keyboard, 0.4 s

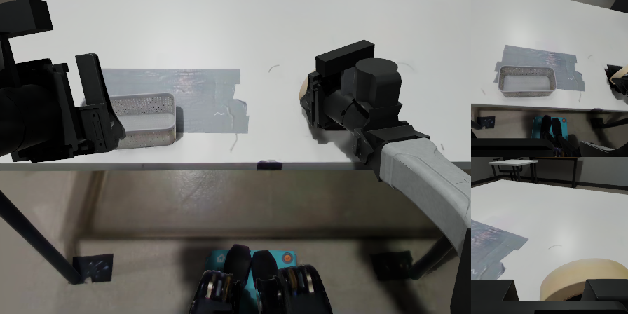R 134 563 533, -42 31 85, 90 1 44, 19. L -183 380 303, 15 63 76, 98 -20 -2, 73. Camera 611, -1 81 58, 100 1 0

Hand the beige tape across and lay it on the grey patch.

R> a21 r39 s15 i9 q4 l2 x19 L> d25 r1 w16 i1 e2 l7 x4
